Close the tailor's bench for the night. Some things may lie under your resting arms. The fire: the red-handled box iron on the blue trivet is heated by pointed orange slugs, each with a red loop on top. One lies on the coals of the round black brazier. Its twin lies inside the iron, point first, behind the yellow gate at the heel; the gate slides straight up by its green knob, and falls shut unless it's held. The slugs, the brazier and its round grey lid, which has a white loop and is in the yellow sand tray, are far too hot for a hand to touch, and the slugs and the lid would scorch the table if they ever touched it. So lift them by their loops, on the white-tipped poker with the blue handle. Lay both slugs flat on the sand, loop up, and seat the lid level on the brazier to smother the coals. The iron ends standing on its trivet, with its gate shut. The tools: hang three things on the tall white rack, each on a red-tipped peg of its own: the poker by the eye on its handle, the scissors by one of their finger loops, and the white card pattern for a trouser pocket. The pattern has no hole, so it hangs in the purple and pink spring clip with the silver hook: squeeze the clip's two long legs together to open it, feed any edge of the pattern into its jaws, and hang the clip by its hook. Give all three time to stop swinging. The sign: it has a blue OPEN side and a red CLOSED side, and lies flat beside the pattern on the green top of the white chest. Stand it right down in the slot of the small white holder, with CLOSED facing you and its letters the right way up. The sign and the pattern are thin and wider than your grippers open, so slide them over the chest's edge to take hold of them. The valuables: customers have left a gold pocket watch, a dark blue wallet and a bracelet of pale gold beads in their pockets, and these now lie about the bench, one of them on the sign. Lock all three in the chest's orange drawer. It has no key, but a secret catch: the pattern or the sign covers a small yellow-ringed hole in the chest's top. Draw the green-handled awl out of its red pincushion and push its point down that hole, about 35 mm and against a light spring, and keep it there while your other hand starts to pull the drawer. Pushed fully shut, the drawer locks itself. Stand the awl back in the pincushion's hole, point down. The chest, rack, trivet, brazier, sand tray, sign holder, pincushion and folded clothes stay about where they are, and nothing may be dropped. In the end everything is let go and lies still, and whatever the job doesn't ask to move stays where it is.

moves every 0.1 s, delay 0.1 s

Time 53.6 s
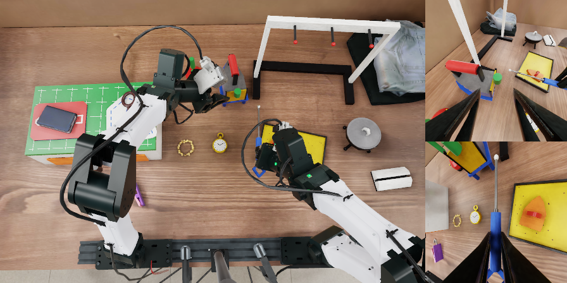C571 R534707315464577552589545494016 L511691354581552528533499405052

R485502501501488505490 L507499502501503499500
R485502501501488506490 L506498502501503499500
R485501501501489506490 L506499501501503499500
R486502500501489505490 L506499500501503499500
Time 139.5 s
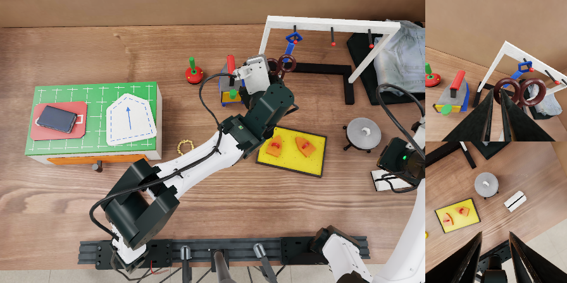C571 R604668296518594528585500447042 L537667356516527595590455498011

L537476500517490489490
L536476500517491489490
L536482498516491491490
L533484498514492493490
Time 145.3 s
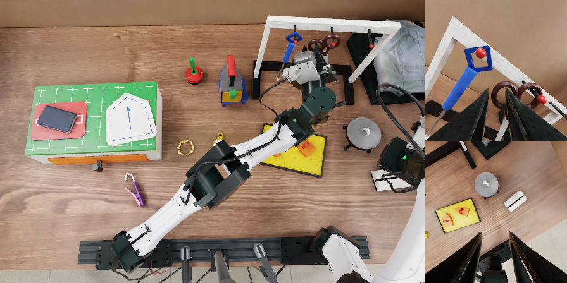C571 R604668296518594528585500447042 L565666373501488599579440492027

L500504499
L499503499
hold
L501503485
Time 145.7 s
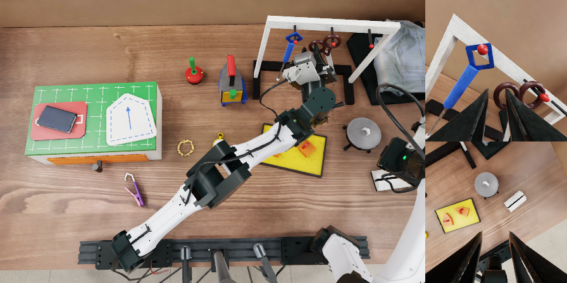C571 R604668296518594528585500447042 L565667374501489599580440492027

L503505472500501501500
L497509462497501503500
L493499453496502504500
L485497458495499503500
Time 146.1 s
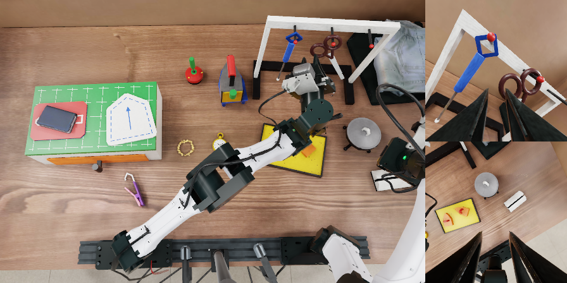C571 R604668296518594528585500447042 L565672366503490599580441492027

L472489472494499501500
L462482482491500499500
L455480488490501497500
L465477491494502493500
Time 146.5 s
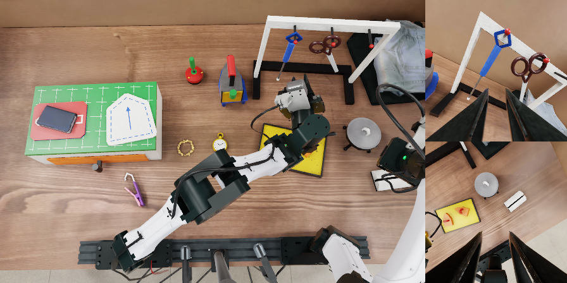C571 R604668296518594528585500447042 L558677357503502600586449498027

L463482494493502494493
L461492491489504498493
L456494489487504498500
L469486492492504494500
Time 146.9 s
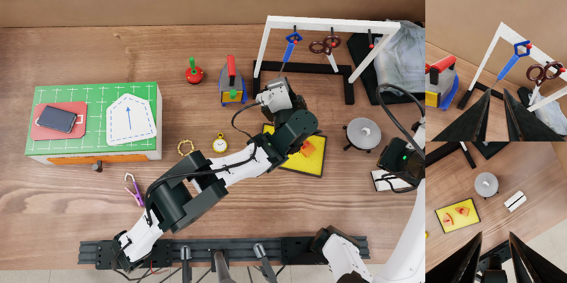C571 R604668296518594528585500447042 L545677354503515599588452504021

L469486492493504494500
L466494488490505497500
L458499486487505499500
L469492491492503496500
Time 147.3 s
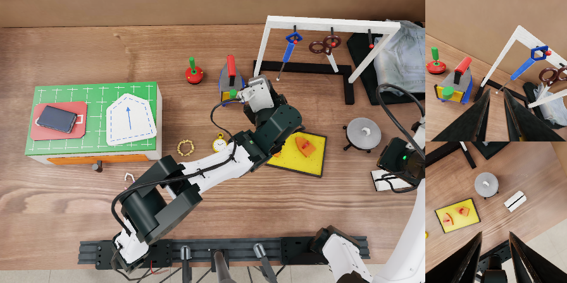C571 R604668296518594528585500447042 L534678352505527596588454508021

L470491490492503496494
L466498487489504499494
L457501485486505500500
L468494490491503497500
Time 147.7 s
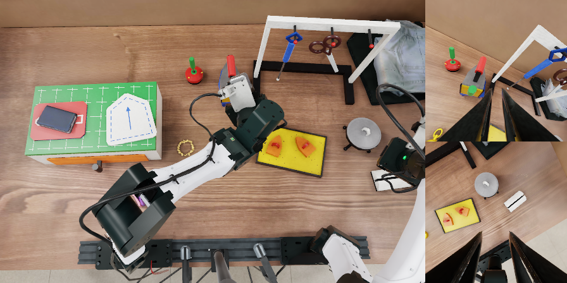C571 R604668296518594528585500447042 L523678350506539592589457512016

L470494489492504497500
L467501486489505499500
L458504484486505501500
L470498488491504499500
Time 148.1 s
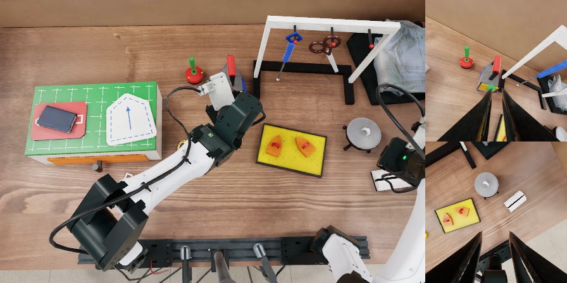C571 R604668296518594528585500447042 L511679348507551586590460516016

L472497487491505499494
L468503484489506501494
L458505483487506502500
L471500486491505500500
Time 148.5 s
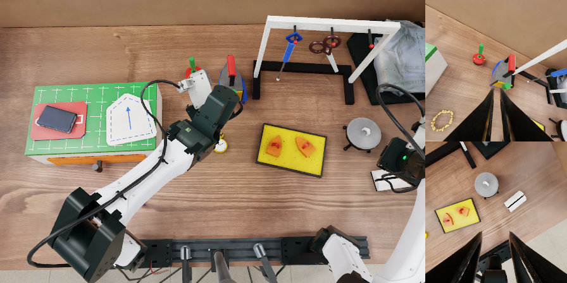C571 R604668296518594528585500447042 L500680345507561579591463520010

L473501485491506501500
L470504483489507502500
L461503484487507502500
L473498487492506500500
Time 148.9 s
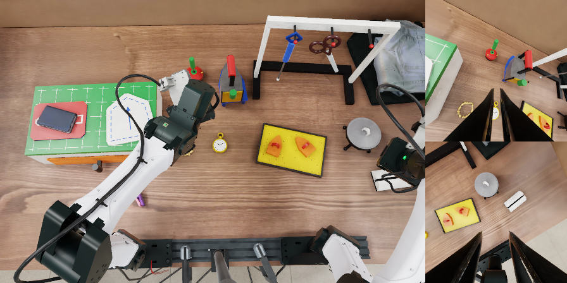C571 R604668296518594528585500447042 L488682342507572569592469523010

L476496488493507500500
L472496486491507501500
L463495487490507501500
L477488493496506499500
